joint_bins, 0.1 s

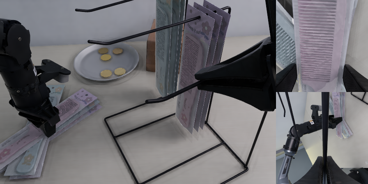R joints 7 51 -38 60 48 29, 197 -105 283, 43 78 -46, -43 -27 -86, 4. L joints -18 115 -71 0 53 23, 343 201 33, -3 2 -100, -63 -77 0, 61. Camera 5 -34 450, 72 3 -69, 0 -100 -4

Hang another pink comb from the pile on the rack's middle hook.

128 128 128 128 128 128 0 126 113 140 133 119 123 142
